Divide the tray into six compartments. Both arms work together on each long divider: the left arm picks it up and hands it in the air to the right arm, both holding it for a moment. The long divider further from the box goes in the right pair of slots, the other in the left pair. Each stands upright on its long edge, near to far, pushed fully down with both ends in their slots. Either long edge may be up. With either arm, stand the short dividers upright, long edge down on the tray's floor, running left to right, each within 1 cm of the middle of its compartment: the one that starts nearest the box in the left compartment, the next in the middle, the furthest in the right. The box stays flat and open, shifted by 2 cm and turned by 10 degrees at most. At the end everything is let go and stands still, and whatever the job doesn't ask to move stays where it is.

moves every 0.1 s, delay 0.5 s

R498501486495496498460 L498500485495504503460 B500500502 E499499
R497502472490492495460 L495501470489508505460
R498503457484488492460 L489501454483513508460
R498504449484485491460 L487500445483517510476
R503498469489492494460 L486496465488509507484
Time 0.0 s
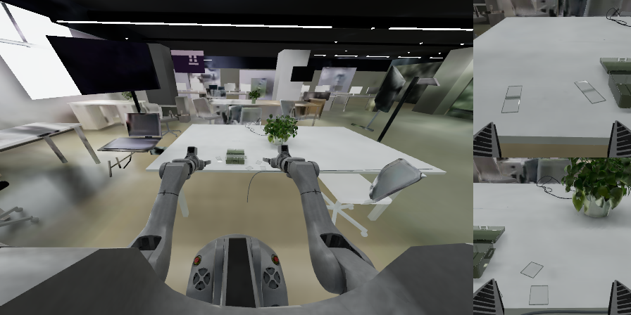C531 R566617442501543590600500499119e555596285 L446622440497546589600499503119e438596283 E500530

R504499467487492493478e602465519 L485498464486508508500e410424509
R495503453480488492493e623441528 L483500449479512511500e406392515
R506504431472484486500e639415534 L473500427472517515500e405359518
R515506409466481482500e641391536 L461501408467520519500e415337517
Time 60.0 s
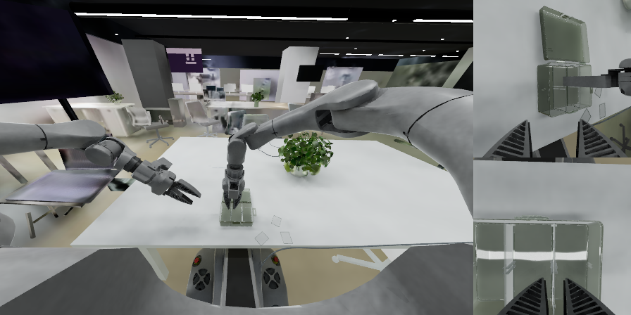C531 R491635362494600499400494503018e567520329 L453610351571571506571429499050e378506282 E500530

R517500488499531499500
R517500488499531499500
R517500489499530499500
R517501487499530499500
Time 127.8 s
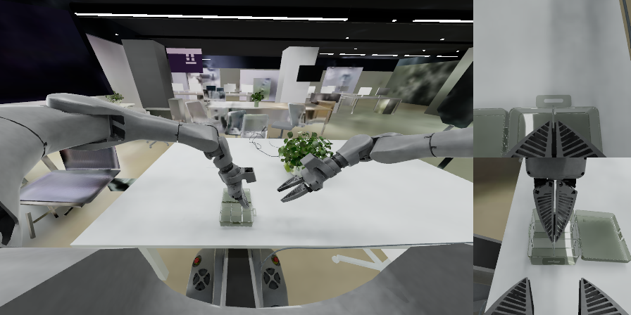C531 R546609358429571501501500600052e626518280 L511632358537593499500500400001e417509321 E500530

L497500499
L498500499
L500500498
L500501498
L500502498
L500504498
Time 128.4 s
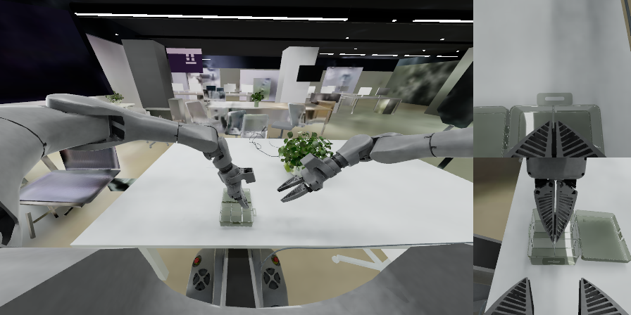C531 R546609358429571501501500600052e626518280 L510632359537593500500500400001e417509321 E500530

L500504499
L500504500
L500505500
L500505499
L500504499
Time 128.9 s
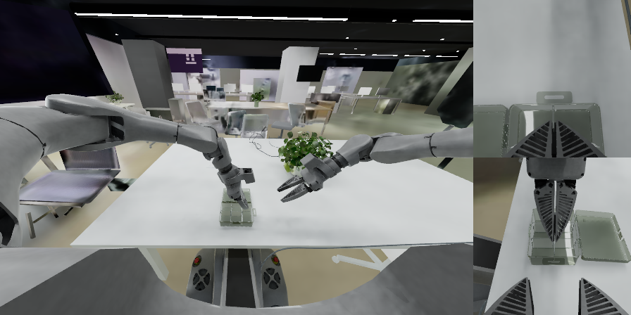C531 R546609358429571501501500600052e626518280 L510633359537593500500500400001e417509321 E500530

L500503500
L500503500
L500502500
hold
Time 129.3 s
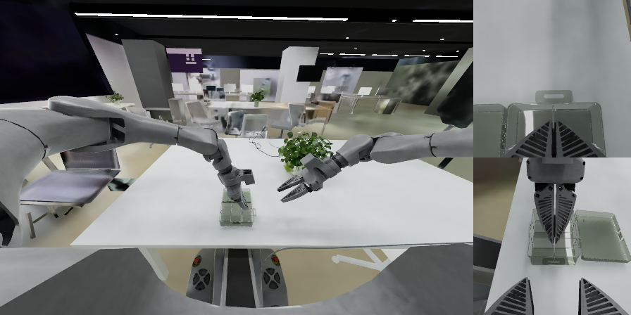C531 R546609358429571501501500600052e626518280 L510634358537593499500500400001e417510321 E500530

L500501500
hold
L500502500
hold
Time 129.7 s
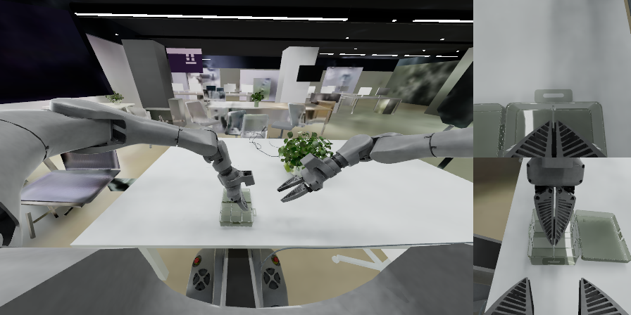C531 R546609358429571501501500600052e626518280 L510636358537593499500500400001e417511322 E500530

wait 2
L500501500
hold
L500502500
hold
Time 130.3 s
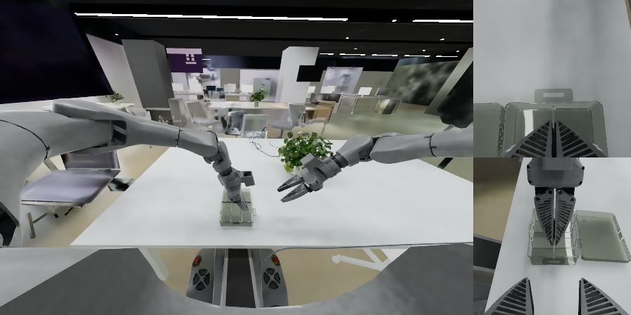C531 R546609358429571501501500600052e626518280 L510636358537593499500500400001e417511322 E500530

L500502499
L500502499
L501504499500500501500
L501505498500500503500
L500506498500500504500
L500506498500500505500
L501506498500500505500
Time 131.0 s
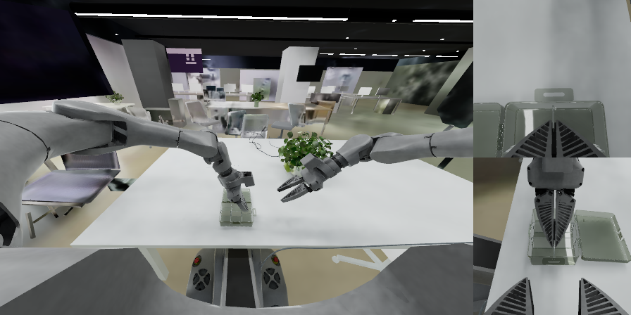C531 R546609358429571501501500600052e626518280 L510637358537593500500500400001e418512322 E500530

L501505497499499505500
L501504498499499505500
L502503499500500505500
L502502498
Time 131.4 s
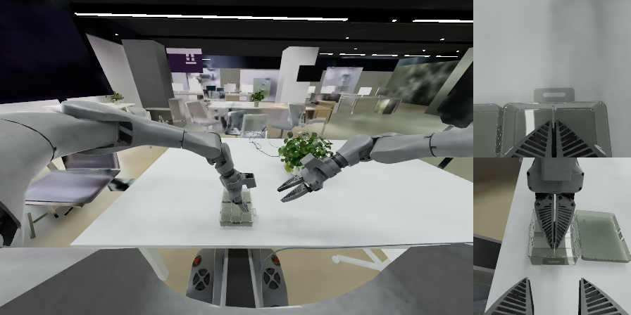C531 R546609358429571501501500600052e626518280 L510639359534594500499501400001e421512323 E500530

L501501498
hold
hold
L499500498
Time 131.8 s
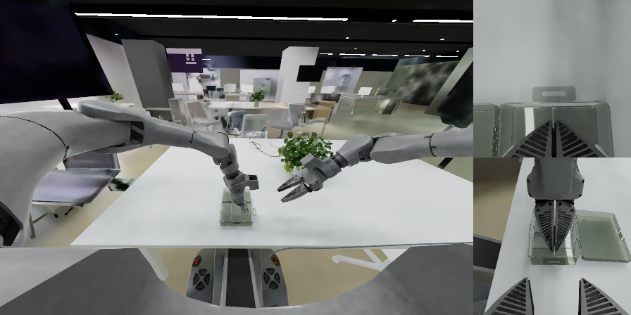C531 R546609358429571501501500600052e626518280 L510641359527596500499500400001e426512325 E500530

L499500498
hold
hold
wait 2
L500499500500500500520
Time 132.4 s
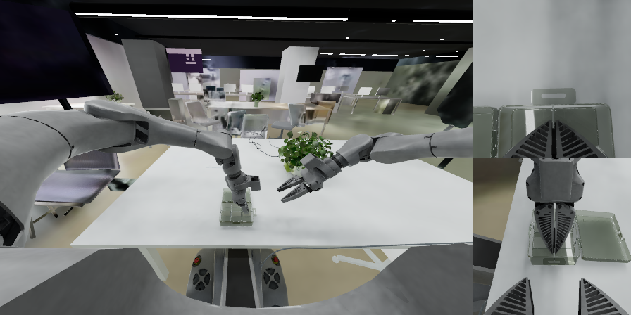C531 R546609358429571501501500600052e626518280 L511642359526597500499501400001e429512325 E500530

L500500500500500500520
L500500500500500500515
hold
hold
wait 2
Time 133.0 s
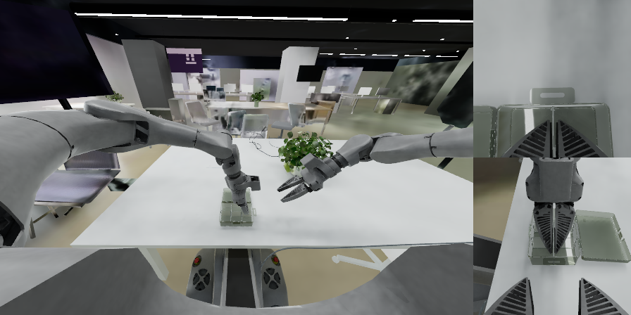C531 R546609358429571501501500600052e626518280 L511642358526597500499500400011e429512325 E500530

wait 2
L500485500
L500471500
L500462501
L499462501
L499476502
L499491502
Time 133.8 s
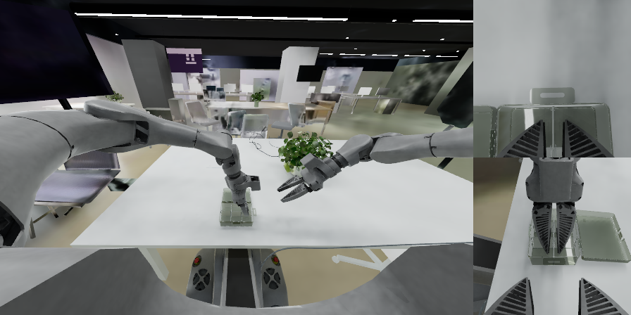C531 R546609358429571501501500600052e626518280 L511641358526597500499500400019e428511325 E500530

hold
hold
hold
hold
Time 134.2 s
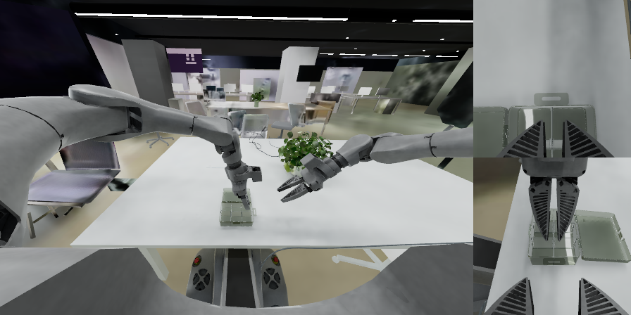C531 R546609358429571501501500600052e626518280 L511628358526597500500500400019e427505324 E500530

hold
hold
hold
hold
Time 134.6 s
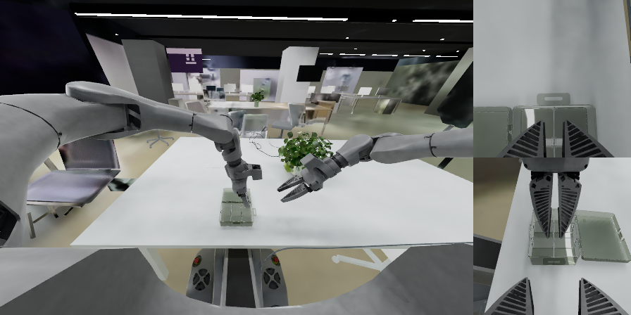C531 R546609358429571501501500600052e626518280 L511627358526597500499500400019e427503323 E500530

hold
hold
hold
hold
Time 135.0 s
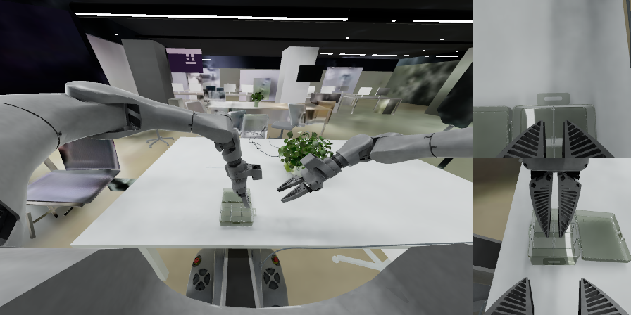C531 R546609358429571501501500600052e626518280 L511627358526597500499500400019e427503323 E500530

hold
hold
hold
hold
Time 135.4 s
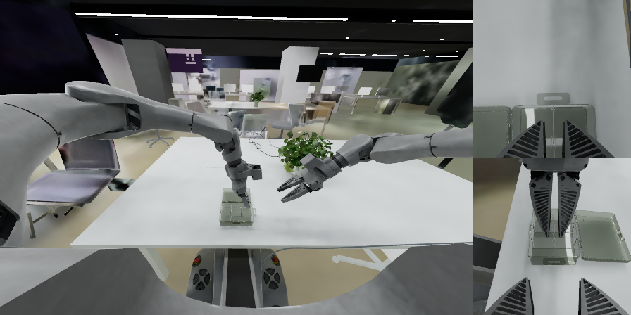C531 R546609358429571501501500600052e626518280 L511627358526597500499500400019e427503323 E500530

done
